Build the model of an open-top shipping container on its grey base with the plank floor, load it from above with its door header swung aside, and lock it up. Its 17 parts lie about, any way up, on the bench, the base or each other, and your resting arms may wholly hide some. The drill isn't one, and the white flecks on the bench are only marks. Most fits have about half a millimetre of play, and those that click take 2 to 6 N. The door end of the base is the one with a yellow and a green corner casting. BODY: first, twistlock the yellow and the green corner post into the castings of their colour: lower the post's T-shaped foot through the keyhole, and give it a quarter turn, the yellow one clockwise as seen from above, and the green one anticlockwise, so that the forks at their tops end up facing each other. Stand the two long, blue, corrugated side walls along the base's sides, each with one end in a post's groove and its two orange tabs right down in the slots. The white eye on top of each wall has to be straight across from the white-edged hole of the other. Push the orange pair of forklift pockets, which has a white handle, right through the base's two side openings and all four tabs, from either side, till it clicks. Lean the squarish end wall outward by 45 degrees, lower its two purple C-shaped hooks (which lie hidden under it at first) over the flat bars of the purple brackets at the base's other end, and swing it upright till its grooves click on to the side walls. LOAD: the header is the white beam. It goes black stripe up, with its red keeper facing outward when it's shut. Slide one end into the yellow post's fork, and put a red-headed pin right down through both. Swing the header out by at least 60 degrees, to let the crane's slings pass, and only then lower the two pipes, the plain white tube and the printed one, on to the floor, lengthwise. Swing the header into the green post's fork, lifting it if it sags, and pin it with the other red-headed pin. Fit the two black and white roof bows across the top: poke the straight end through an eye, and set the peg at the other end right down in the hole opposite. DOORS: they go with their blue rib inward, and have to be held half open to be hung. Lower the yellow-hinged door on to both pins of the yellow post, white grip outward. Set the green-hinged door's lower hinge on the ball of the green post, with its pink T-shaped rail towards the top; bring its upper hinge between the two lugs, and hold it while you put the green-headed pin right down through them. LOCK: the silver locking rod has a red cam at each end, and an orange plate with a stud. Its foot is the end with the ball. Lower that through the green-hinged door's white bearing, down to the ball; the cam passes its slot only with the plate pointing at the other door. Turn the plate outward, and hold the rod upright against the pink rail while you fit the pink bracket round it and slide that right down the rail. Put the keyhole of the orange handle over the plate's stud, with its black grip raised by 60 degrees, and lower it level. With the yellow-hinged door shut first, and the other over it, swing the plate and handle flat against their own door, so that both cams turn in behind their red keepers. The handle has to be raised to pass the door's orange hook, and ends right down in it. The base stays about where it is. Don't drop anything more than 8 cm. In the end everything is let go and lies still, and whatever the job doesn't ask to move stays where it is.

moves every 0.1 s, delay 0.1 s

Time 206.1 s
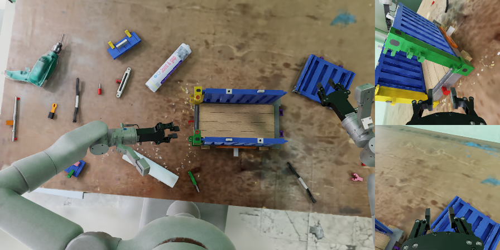C583 R616742316474542587596498529032e628690181 L495763274593533512480579442031e384694228

R516528513497512500500
R517529515498514500500
R513525511498511500500
R511527509498512500500
R516529511498516500500
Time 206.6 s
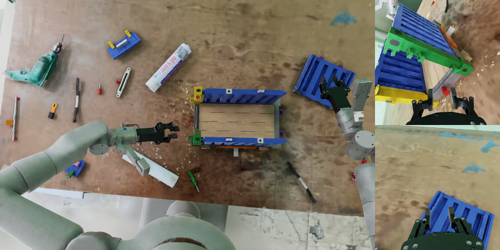C583 R626753323496544590600498506032e627692189 L495763274593533512480579442031e384694228

R507524506498509501500e497511512
R505522504498509501500e497512511
R510524504499514500500
R504522503498511500500
R501517502498509501500
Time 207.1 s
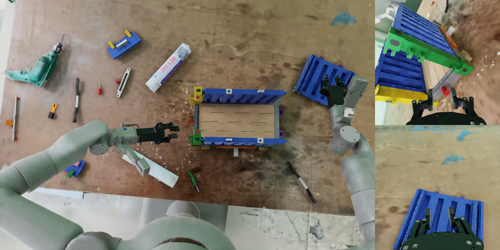C583 R631764325515546588599499484032e626695195 L495763274593533512480579442031e384694228

R504514501499510501500
R502514501499509500500
R501512501499507500500
R500509501500507501500
R500508500500507501500
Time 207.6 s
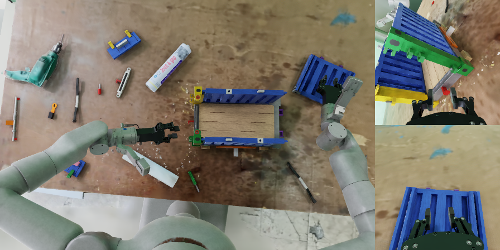C583 R633769325528547584595499469032e624698200 L495763274593533512480579442031e384694228

R498509499499506500500
R498508499499506500500
R498508499500506501500
R498507499500505501500
R498505499
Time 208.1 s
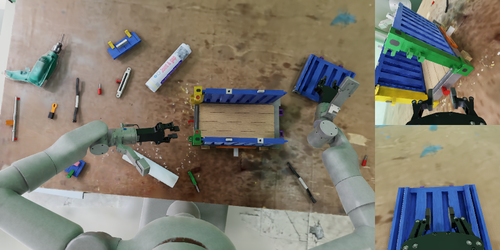C583 R634772325537548580591499458032e622699203 L495763274593533512480579442031e384694228

R499502500
R499501500
R499501500
R500502503500500500495
R501503505500500500495
R502503506
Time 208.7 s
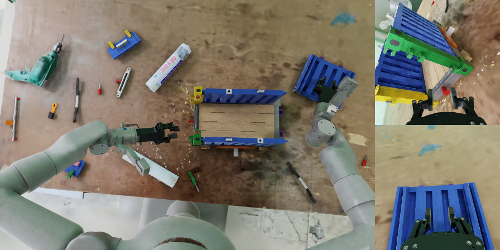C583 R634773326537548580591499458028e622700205 L495763274593533512480579442031e384694228

R502503506
R501503506
R501503506
R501503506
R501503505
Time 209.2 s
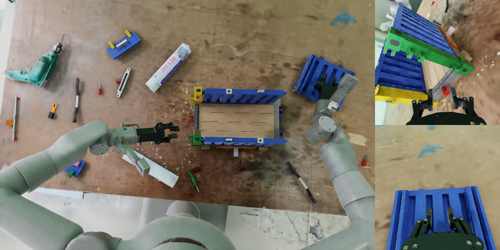C583 R635774328538547580591499458028e620701207 L495763274593533512480579442031e384694228

R501504505500500501500
R501504506
R501503504
R500503504
R502504505
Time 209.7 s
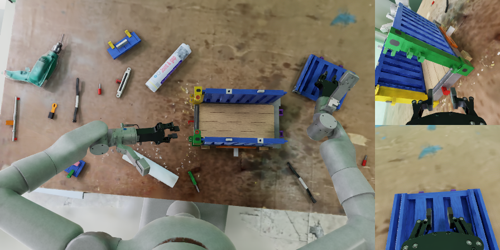C583 R636775331537548580591500458028e619702209 L495763274593533512480579442031e384694228

R502504506
R501504505
R501504505
R501505505
R501504504
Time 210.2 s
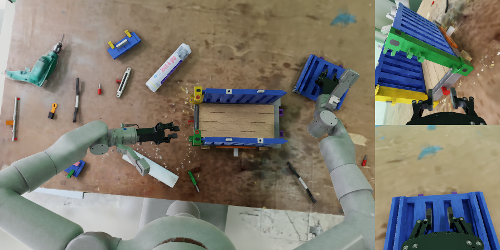C583 R637776333537548580591500458028e618703211 L495763274593533512480579442031e384694228

R501504504
R501504505
R501505505
R501505505
R502505505
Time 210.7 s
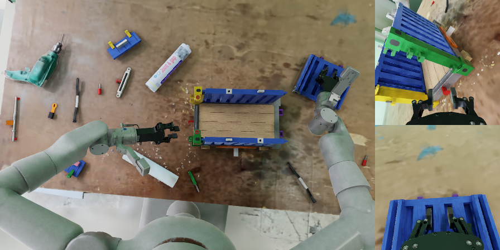C583 R638778336537548580591500458028e616705214 L495763274593533512480579442031e384694228

R501504505
R501504505
R500503504
R500503502
R500503501
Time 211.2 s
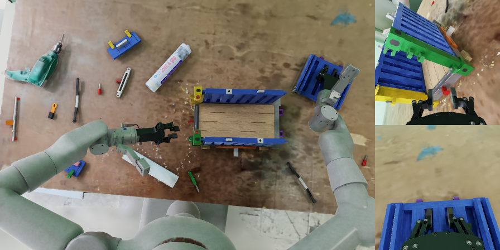C583 R639779338537548580591500458028e614706216 L495763274593533512480579442031e384694228

R500503501
R500503502
R500503502
R499502501499500500495
R499501500499500500495
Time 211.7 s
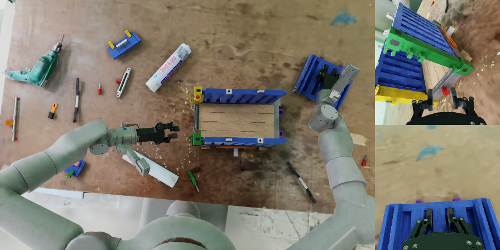C583 R639780338537548579591500458026e614706216 L495763274593533512480579442031e384694228

R499500501500500500474
R499500501500499501476
R499500501500499501479
R500500500500500500479
R500500500500500500479
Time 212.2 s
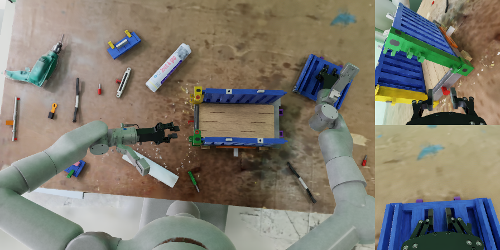C583 R639780338537548580591500458022e614706216 L495763274593533512480579442031e384694228

hold
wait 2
R500496500
R500492500
R501479501
R503468501
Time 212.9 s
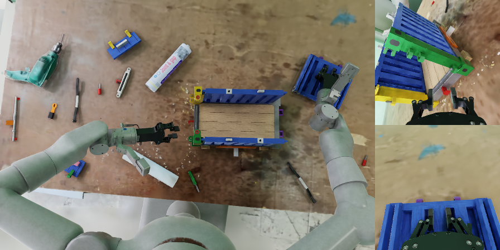C583 R638776338536549579591500459022e615704215 L495763274593533512480579442031e384694228

R503462502
R503461501
R503474501
R503487502
R502497501
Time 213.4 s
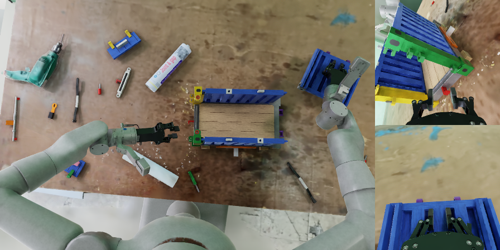C583 R639765338536549580591500459022e618699213 L495763274593533512480579442031e384694228

R501498500
R501498500
R501498501
R502498501
R501498500
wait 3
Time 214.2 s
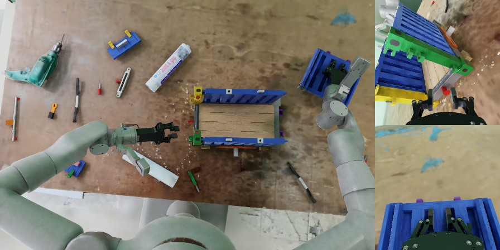C583 R639765339536548580591500458022e618698212 L495763274593533512480579442031e384694228

hold
R498499498497494496490
R495499497494489492490
R495499494492487490490
R494499493492486490490
R495499492492486491490
